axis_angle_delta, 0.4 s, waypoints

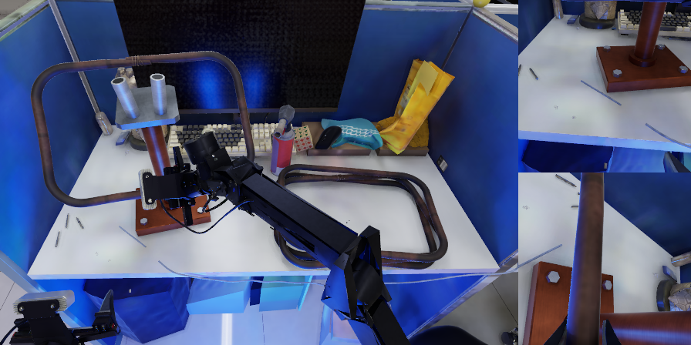R 461 172 192, 32 78 -54, 76 13 64, 19. L 247 292 138, 97 -2 -25, 0 -100 5, 88. Camera -3 2 719, 69 -8 -72, -8 -100 4

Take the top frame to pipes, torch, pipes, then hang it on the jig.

right position: 3.2 0.6 -5.8; rotation: 0.26 -0.96 0.11 7.8; gripper: 0.0
left position: 0.0 0.0 0.0
